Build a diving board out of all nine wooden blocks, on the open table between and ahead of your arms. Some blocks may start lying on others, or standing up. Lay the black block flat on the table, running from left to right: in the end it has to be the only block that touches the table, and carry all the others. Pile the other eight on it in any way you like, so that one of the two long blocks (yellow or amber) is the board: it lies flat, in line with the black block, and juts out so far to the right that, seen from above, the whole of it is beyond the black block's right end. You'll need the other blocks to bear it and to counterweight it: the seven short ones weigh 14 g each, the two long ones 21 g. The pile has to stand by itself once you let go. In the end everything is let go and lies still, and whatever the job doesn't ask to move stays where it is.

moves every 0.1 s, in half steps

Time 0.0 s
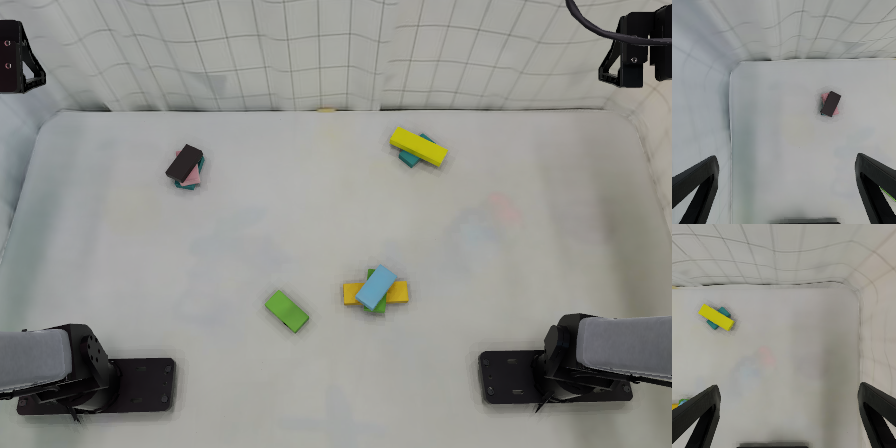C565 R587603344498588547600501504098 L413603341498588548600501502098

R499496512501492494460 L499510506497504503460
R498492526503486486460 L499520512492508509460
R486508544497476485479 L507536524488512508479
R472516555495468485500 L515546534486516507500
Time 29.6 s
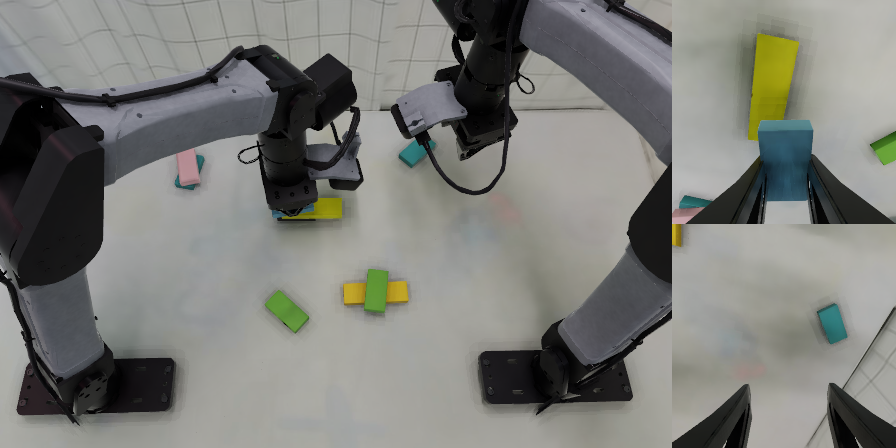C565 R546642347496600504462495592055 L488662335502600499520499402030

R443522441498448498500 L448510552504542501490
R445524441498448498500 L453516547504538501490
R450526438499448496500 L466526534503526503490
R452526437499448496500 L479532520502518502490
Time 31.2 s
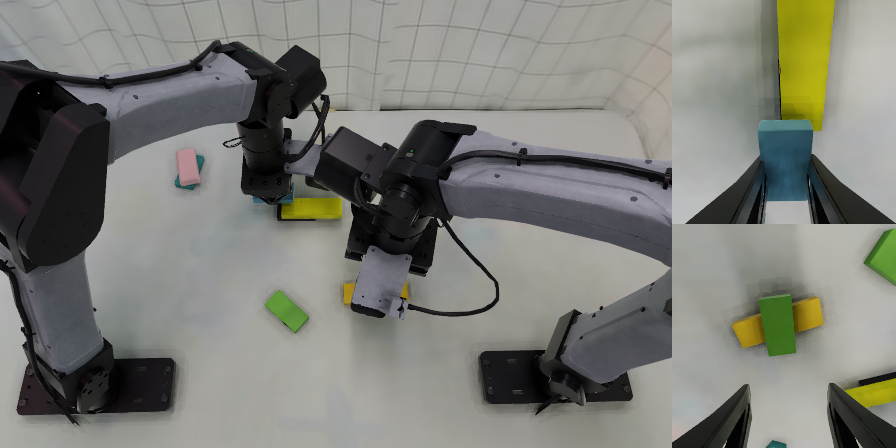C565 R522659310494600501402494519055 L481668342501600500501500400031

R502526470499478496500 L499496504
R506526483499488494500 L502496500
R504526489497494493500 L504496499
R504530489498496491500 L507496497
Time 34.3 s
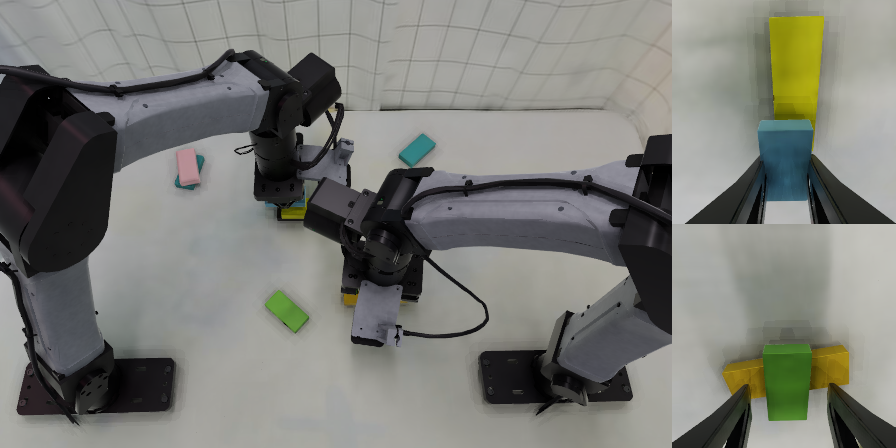C565 R522673306499600498401500511055 L486668341503600502502502400031

R502512502 L498522489
R501512504 L498524491
R501510504 L496524489495500503490
R503506503 L496522489495500503490
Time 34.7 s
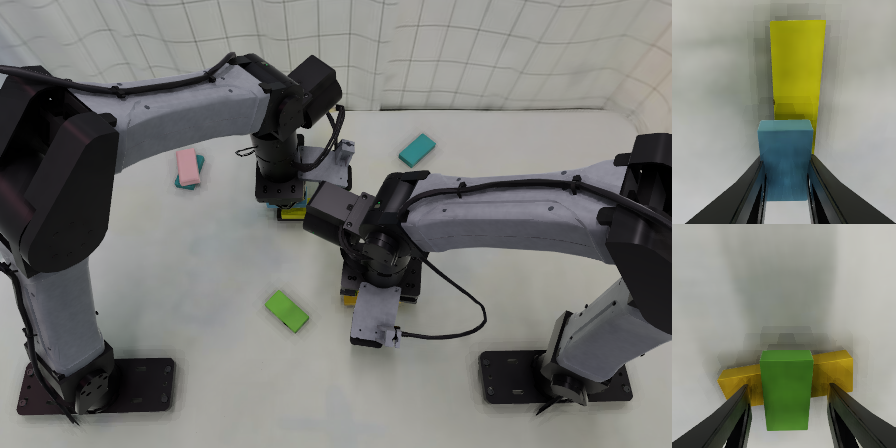C565 R522675306500600498401500511055 L486669341504600503502503400031

R502502502 L494520489495500505490
L494518491495500503490
L496518491495500503490
R501500504 L494518491495500503490
R501500504 L496518491495500503490
L496518491495500503490
L496516491495500503490
L496516491495500503490
L496516491495500503490
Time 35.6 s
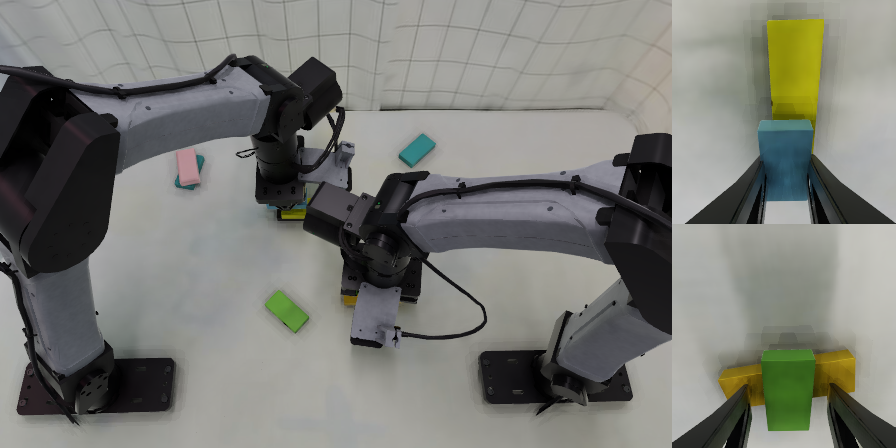C565 R522675306500600499401500511055 L486669340504600503502503400031

L496516491495500503490
L496516491495500503490
L495516493495500503490
L497514495
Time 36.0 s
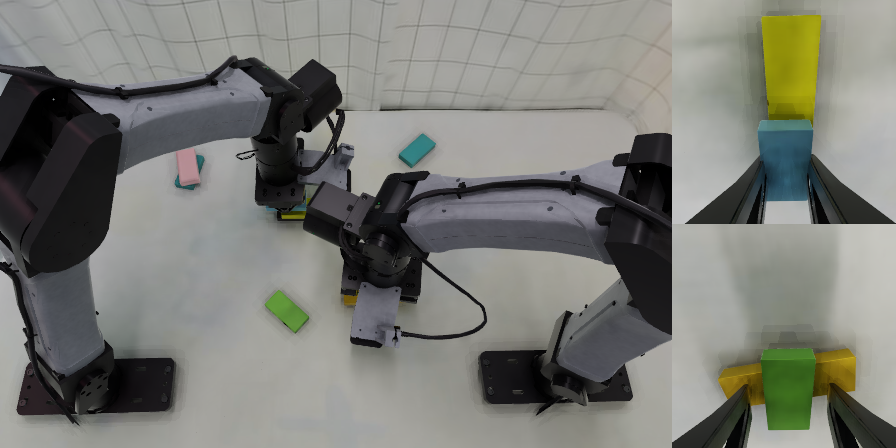C565 R522675306500600499401500512055 L486670340503600502502502400031

L497510495
L499508496
L498508498
L498506498
L498506498
L498506498
L498506498
L498506498
L498506498
L498506498
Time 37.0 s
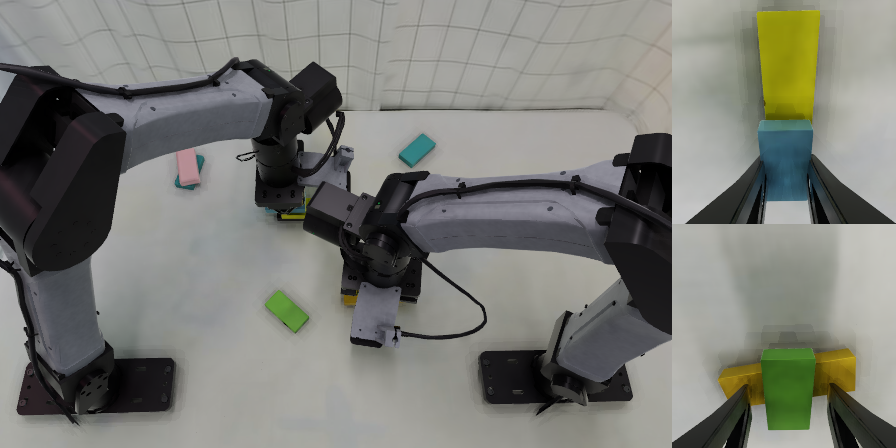C565 R522675306500600499401500512055 L485671339502600501502501400031

hold
hold
hold
hold
R500500500500500500460 L502500500498500500526
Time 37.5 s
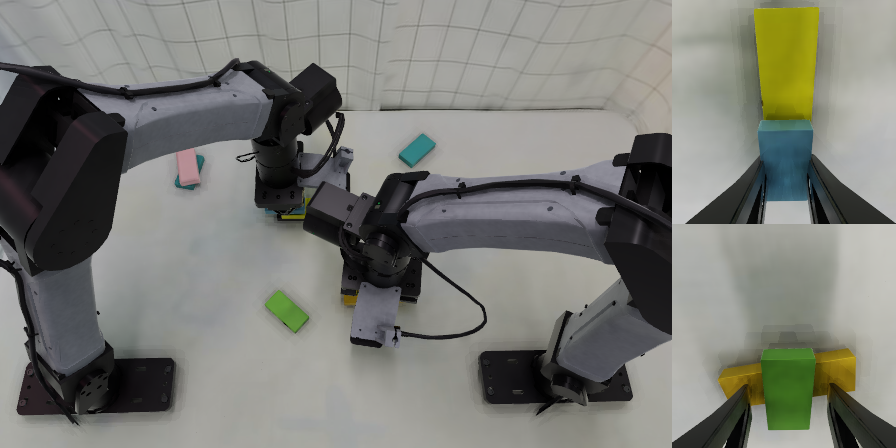C565 R522675306500600499401500512044 L485671339502600501502501400032

R500500500500500500460 L502500500498500500526
R500500500500500500467 L502498500500500500520
R500500500500500500471 L502496502
R500500500500500500471 L502496502
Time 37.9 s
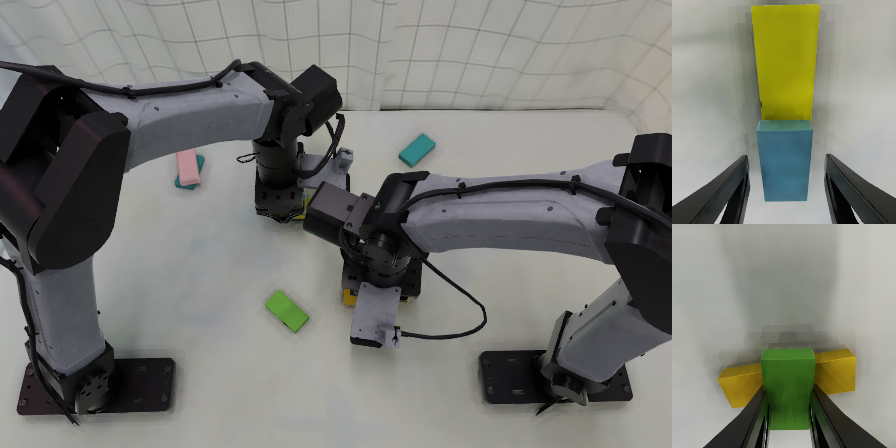C565 R522675306500600499401500512030 L485672339501600501502501400055

R500500500500500500471 L502496502
R491474504503500505490 L509462508505500495500
R481446510504500511490 L514428513508500491500
R482430517506508511490 L499418522508486491500
R480414524505518513490 L489414534510470490500
R477426530504528511490 L469428528510458492500
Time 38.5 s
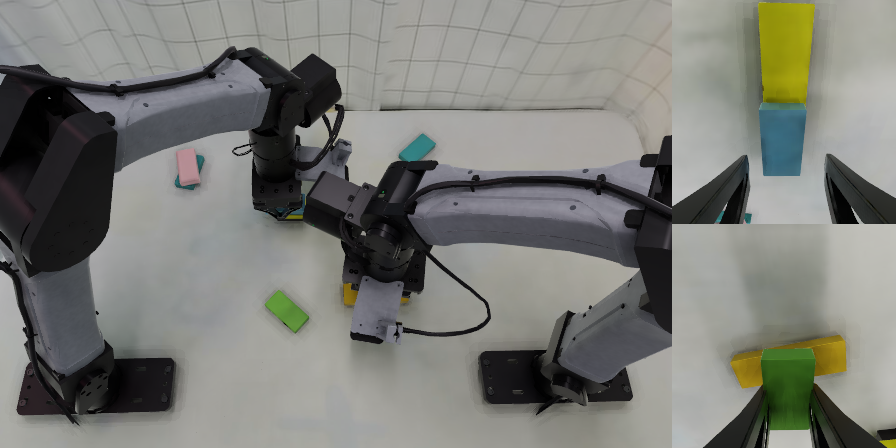C565 R522669306501600499401501516030 L483667339500600499508499400055

R478444536503536507490 L456444525508450493500
R476454538503540507490 L454452523508448493500
R477462540501542506490 L455460519505446495500
R479468542501544504490 L455466517505446495500
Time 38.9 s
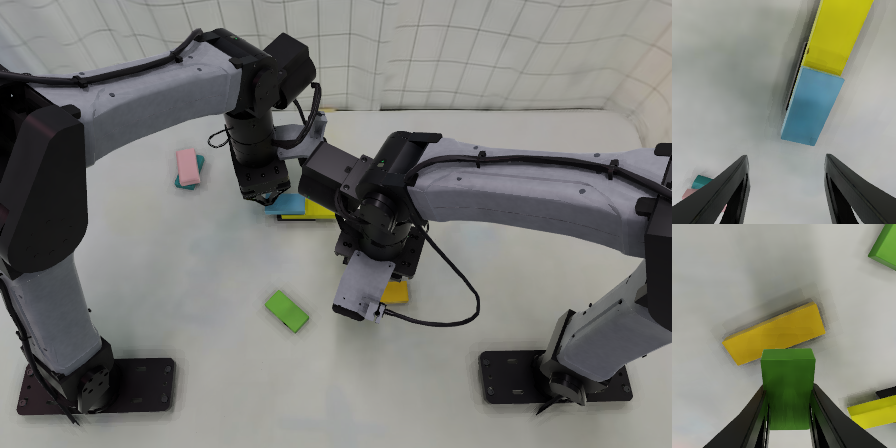C565 R520664311499600500406499534030 L477663342501600501532500405055

R479470542501544504490 L455470517505446497500
R477472542501544504490 L455470517505448497500
R476474544501542504490 L457468517505448495500
R478476544501542504490 L455470517505446495500
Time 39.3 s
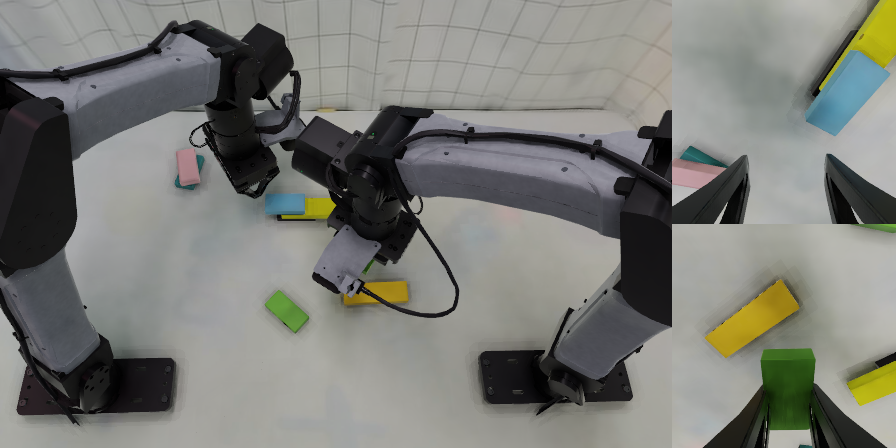C565 R518662317499600500415500553030 L471663345500600501555500417055

R478476544501544504490 L456470515505446497500
R478478544501544504490 L456470515505446497500
R478478544503544507490 L456472515505448497500
R480480545501544506490 L455472517507446497500
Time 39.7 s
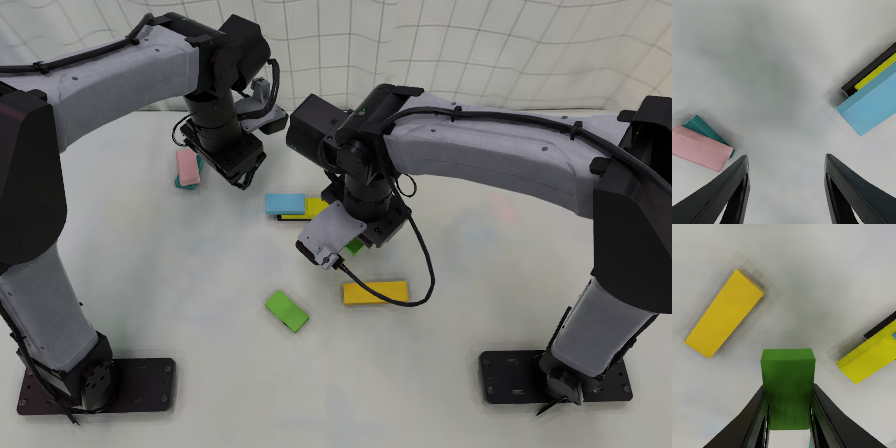C565 R516661322499600500429499570030 L465662347500600501575501434055

R480480545501544504490 L456472515507446497500
R478482544501544504490 L456472515507446497500
R478482544501542504490 L453472517505446497500
R480482545501544504490 L458474526507446497500
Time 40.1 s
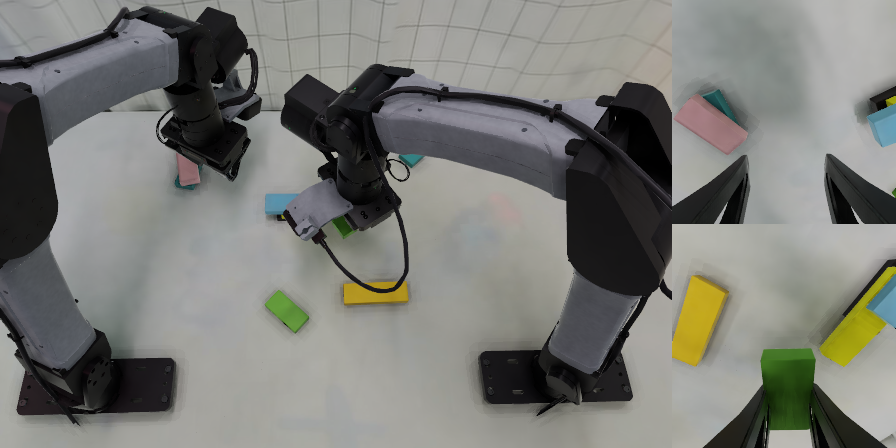C565 R513661328499600500445499583030 L458662349499600501590501456055

R480482547501544504490 L461476537507446495500
R480484545501544504490 L465478541509448496500
R480484545501544504490 L466478546511448494500
R480486545501544504490 L465482541509448496500
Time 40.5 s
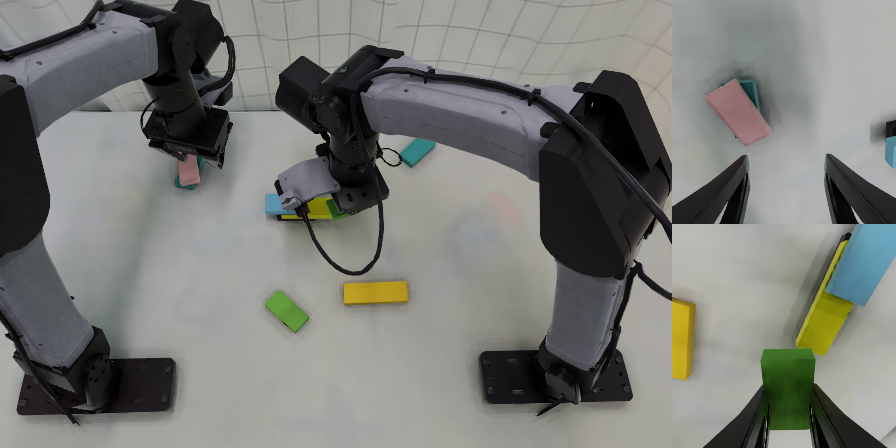C565 R511661333499600500464499593030 L453662353500600502598501480055

R480486547503544505490 L461484539509446496500
R480488545503544505490 L459488536507446497500
R482490545501544504490 L459488536507446497500
R480496547503540507490 L460502524502450498500
